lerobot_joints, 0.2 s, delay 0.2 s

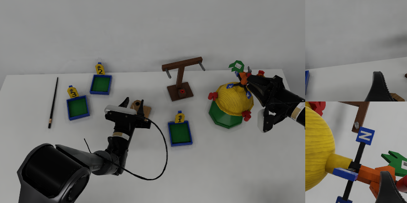R joints -14 82 -42 -77 -47 -48, 389 -234 247, 80 53 -26, 8 34 94, 29. L joints -31 111 -35 -19 -66 6, 409 110 131, 95 -27 -13, -28 -96 0, 44. Camera 18 67 782, 52 -2 -86, -4 -100 0
{"right_j1.pos": -14.3, "right_j2.pos": 81.9, "right_j3.pos": -42.4, "right_j4.pos": -76.8, "right_j5.pos": -46.5, "right_j6.pos": -48.4, "right_grip.pos": 29, "left_j1.pos": -30.8, "left_j2.pos": 111.5, "left_j3.pos": -35.1, "left_j4.pos": -18.8, "left_j5.pos": -66.2, "left_j6.pos": 6.0, "left_grip.pos": 44}

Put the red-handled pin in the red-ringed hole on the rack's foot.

{"right_j1.pos": -12.8, "right_j2.pos": 83.1, "right_j3.pos": -43.6, "right_j4.pos": -74.5, "right_j5.pos": -45.5, "right_j6.pos": -50.3, "right_grip.pos": 30, "left_j1.pos": -30.8, "left_j2.pos": 111.5, "left_j3.pos": -35.1, "left_j4.pos": -18.8, "left_j5.pos": -66.2, "left_j6.pos": 6.0, "left_grip.pos": 44}
